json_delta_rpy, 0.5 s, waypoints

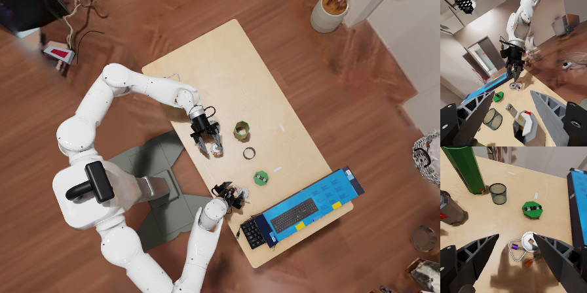R 448 -210 81, 62 21 -76, 42 -90 10, 66. L 432 5 158, 1 -98 -21, -86 10 -49, 66. Camera 388 -162 1407, 6 12 -99, 90 -43 0

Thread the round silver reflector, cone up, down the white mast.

{"right": {"position": {"x": 9.2, "y": -30.3, "z": 0.1}, "rotation": {"roll": -6.0, "pitch": 5.4, "yaw": -4.6}, "grip": 0.81}, "left": {"position": {"x": 0.1, "y": 0.0, "z": 0.2}, "rotation": {"roll": 0.0, "pitch": 0.0, "yaw": 0.1}, "grip": 0.81}}
